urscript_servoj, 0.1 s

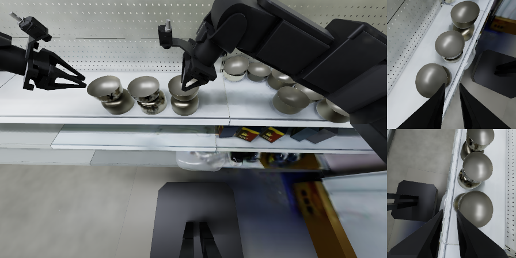R joints -73 22 69 -101 -79 22 75, 495 47 201, 1 53 -85, 99 11 8, 26. L joints 45 -77 -37 96 80 -52 -56, 504 352 205, 36 -51 -78, -90 -42 -14, 27. Torso joints 60. Base. Camera 217 24 428, 49 0 -87, 0 -100 0
servoj([-1.2775, 0.3898, 1.2097, -1.7712, -1.3723, 0.3849, 1.3008]) # right
rq_move(188) # right
servoj([0.7790, -1.3397, -0.6537, 1.6732, 1.3911, -0.8999, -0.9852]) # left
rq_move(186) # left
set_torso([0.060])
set_base([0.000, 0.000, 0.0000])

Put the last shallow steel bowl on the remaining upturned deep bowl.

servoj([-1.3289, 0.4096, 1.2382, -1.7964, -1.3817, 0.3771, 1.2853]) # right
rq_move(184) # right
rq_move(184) # left
